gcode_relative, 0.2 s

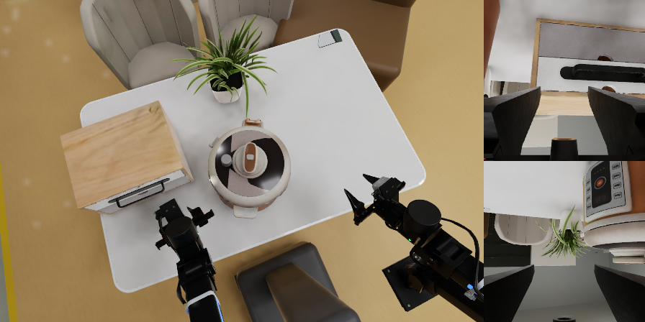R 286 -206 304, 87 20 -44, -22 97 0, 70. L 412 285 244, 68 9 -73, -13 99 1, 49. Camera 271 151 1064, 26 -11 -96, -39 -92 0

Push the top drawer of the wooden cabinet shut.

T1 G91 G1 X0.0 Y0.0 Z0.0 A0.0 B0.0 C0.0 S71.4
T2 G91 G1 X-0.1 Y-0.2 Z0.4 A0.0 B0.0 C0.0 S50.3
